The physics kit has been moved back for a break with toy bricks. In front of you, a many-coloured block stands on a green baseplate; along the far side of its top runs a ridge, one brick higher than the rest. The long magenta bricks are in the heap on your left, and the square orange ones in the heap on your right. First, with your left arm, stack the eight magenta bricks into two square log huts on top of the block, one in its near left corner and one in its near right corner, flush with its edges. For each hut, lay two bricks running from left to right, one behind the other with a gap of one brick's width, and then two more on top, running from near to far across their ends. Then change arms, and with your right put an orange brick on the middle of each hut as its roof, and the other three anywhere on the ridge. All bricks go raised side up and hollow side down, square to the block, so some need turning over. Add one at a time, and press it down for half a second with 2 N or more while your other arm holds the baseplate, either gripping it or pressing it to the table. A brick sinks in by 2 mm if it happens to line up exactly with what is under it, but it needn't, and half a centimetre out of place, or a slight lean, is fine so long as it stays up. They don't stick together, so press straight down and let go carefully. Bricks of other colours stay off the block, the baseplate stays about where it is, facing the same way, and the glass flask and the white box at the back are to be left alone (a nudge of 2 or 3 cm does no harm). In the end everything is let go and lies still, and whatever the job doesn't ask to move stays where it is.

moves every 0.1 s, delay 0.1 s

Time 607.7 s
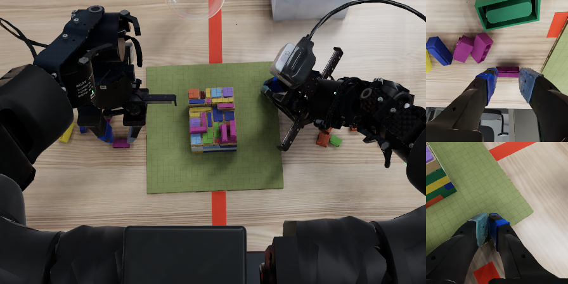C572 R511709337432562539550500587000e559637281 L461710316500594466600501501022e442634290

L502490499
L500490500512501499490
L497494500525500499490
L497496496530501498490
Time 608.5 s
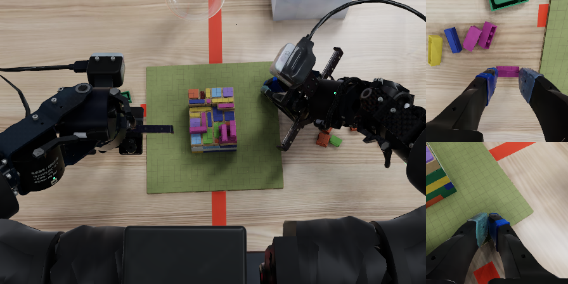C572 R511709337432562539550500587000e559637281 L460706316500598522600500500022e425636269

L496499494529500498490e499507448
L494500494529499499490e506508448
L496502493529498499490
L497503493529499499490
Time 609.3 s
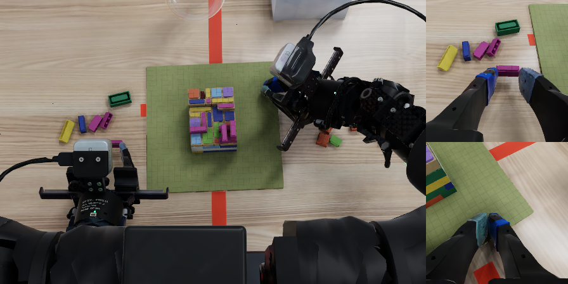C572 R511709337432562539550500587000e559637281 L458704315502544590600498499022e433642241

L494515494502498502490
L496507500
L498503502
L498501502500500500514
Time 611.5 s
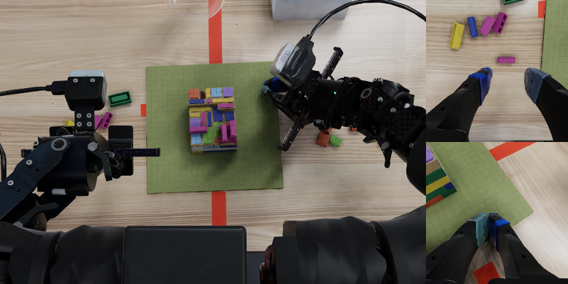C572 R511709337432562539550500587000e559637281 L457698312500594533600500501033e424638252

L502511500496500500500e515511496
L501509495
L501504497
hold
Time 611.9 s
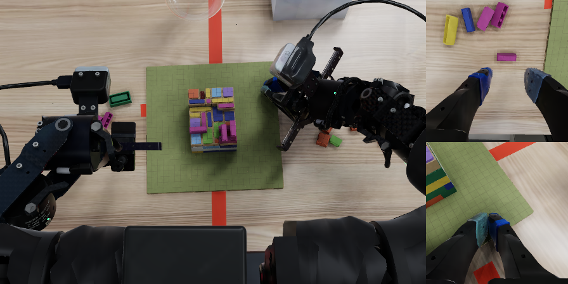C572 R511709337432562539550500587000e559637281 L457701311500597525600500501033e427641255

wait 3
L501507502503501500500
L501513505507501500500
L501516500505500500500
L500514498e511506491
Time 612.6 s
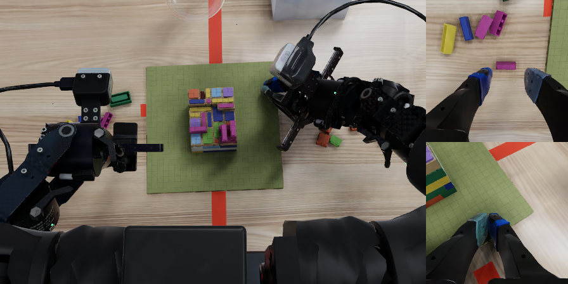C572 R511709337432562539550500587000e559637281 L457704313500595531600500500033e429641253

L500510499e511506493
L499508499
L499505499
L499503499
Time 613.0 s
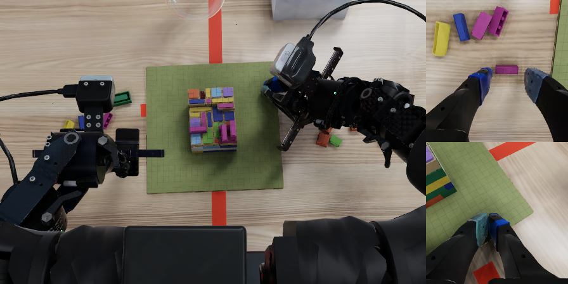C572 R511709337432562539550500587000e559637281 L457708313500595532600500500033e432643251

L501502499500500499480
L501501499499500499480e504502497
L500501499499500500488
L500501499500500500492
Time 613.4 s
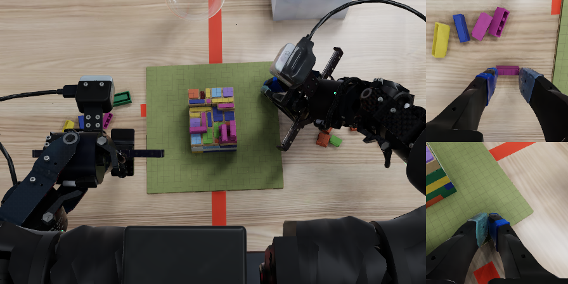C572 R511709337432562539550500587000e559637281 L457708313500595532600500500022e433643251

L500501498500500500492
L500500499500500500492
hold
hold
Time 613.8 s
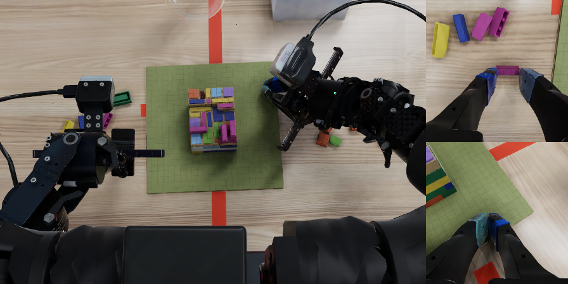C572 R511709337432562539550500587000e559637281 L457708313500595532600500500022e433644251

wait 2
L499495500
L500490500
L502482501
L503476503501499500490
L515468503e508504499
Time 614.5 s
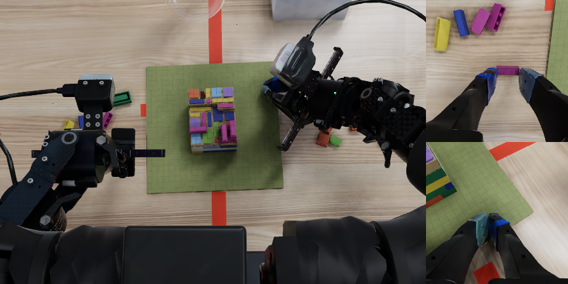C572 R511709337432562539550500587000e559637281 L458704312500595530600499500022e433643251

L526463503502499500490e516509502
L546465504502498498490
L556470504
L560483504502500498490e545514513
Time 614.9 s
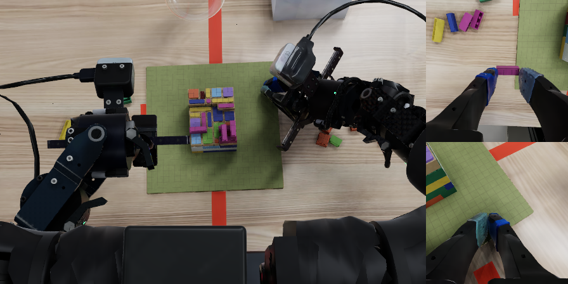C572 R511709337432562539550500587000e559637281 L469692312497595530600502504022e439646252

L555494503e551512503
L539509498
L524516498499499499490
L508516500e519501489
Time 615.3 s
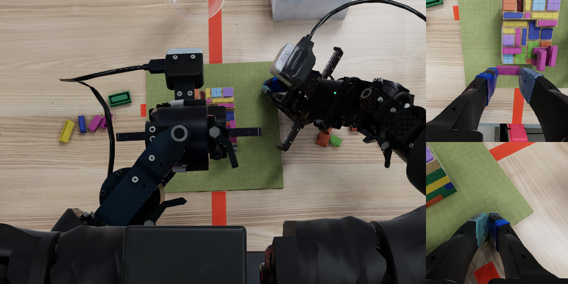C572 R511709337432562539550500587000e559637281 L487691314499595532600499504022e454650256

L504512499e517500487
L500509500
L499507501
L501503502
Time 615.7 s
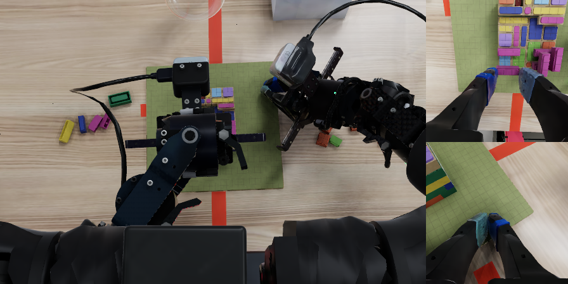C572 R511709337432562539550500587000e559637281 L488696314499595532600500505022e459650253

hold
L501499502
L500499502
L501499502
L501499502
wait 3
L500502501
L500505502
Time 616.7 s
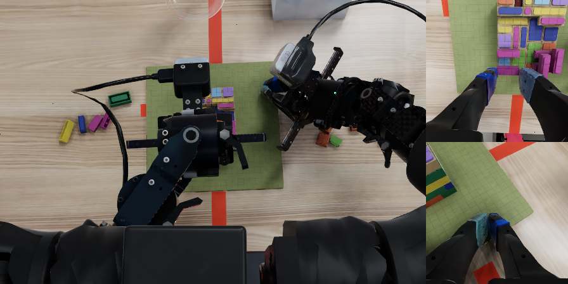C572 R511709337432562539550500587000e559637281 L489696314499595532600500505022e459650253

L500504501
hold
hold
hold
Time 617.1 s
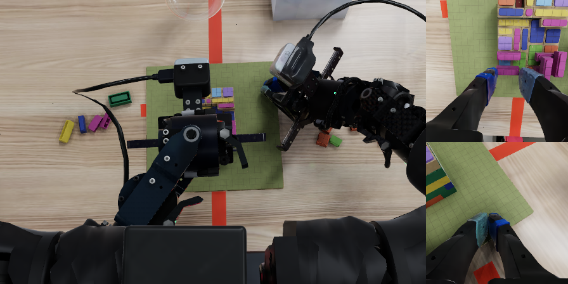C572 R511709337432562539550500587000e559637281 L489697314499595532600500505022e459650253

R501501500 L501501497
R501502499 L501503494
R501505498 L500503494
R503508496 L500503495
R502507496 L500503496e506499494
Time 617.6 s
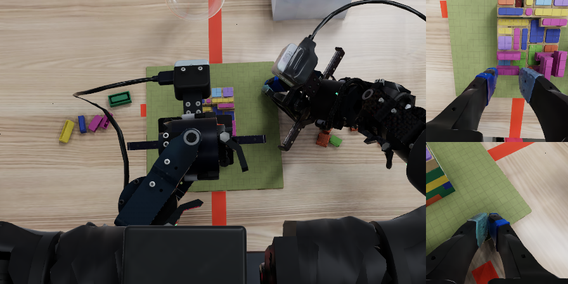C572 R512708338431560541551500586000e559637281 L489698314499594533600499505022e459650252

R502507495 L500504496e507499493
R502507495 L500505495
R502507495 L499504496
R502507495 L499505494497501501490
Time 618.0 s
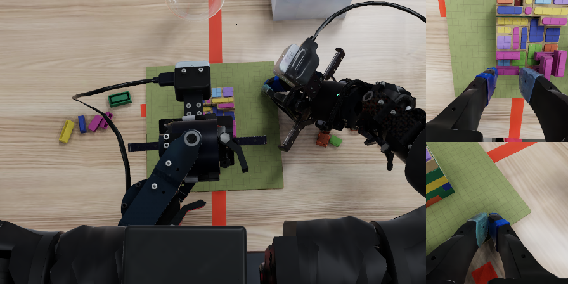C572 R512708338430559541551500586000e558637281 L489698314499594534600499505022e461650251

R502507495 L499507492494501501490
R502506495 L498507492495500501490
R502506495 L499506492496500501490
R502507495 L498506492497500501490
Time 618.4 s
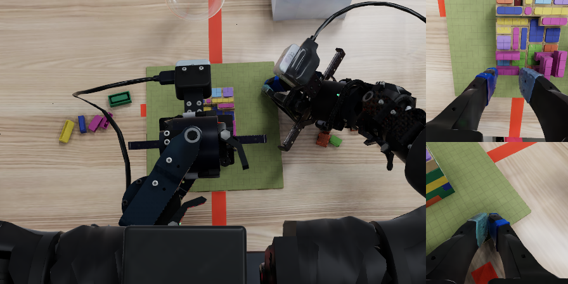C572 R512708338430559541551500586000e558637281 L489698314499595532600499505022e461650251

R501507495 L498506492497500501490
R502507495 L499506492497500501490
R502506495 L499506492497501501490
R502506495 L499506493497501500490
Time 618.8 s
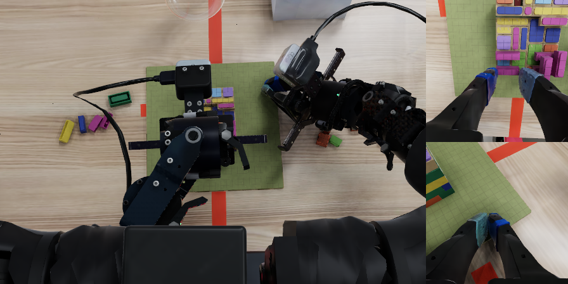C572 R512708338430559541551500586000e558638281 L489698314499595532600500505022e462650251

R502507495 L499506493497500500490
R502507495 L499506492497500500490
R502506495 L499506492497500500490
R502506495 L499506493497501500490
R502507495 L499506492497501500490
R502507495 L499506492497500500490
R502506495 L499506492496500501490
R502507495499499497500 L499506492496501501490
R502506495 L500502497499500500490
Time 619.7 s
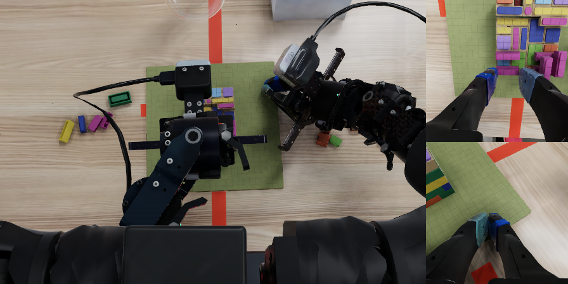C572 R511708338430559541551500586000e558638281 L489698314499595532600500505022e462650251

R502507495 L500498502501500500490
R502507495
R502507494
R500502497 L500500500501500500514
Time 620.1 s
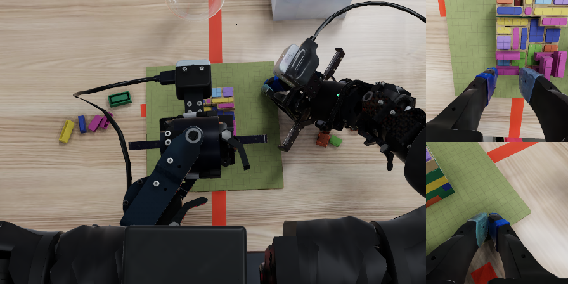C572 R511708338430559541551500586000e558637281 L489698314499595532600500505022e462650251

R499497499 L500499500500500500514
R499498499 L500497500500500500510
R498498499 L500494501
R499498500 L500488502
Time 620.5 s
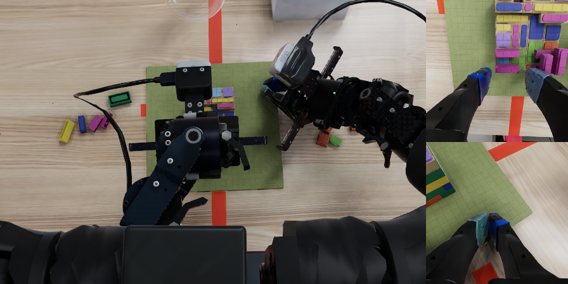C572 R511709338432562540550499587000e559637281 L489698313499595531600500505035e461650251

R499498500 L500483502
L493481506
L487482509
L471487516497508501487e483500514
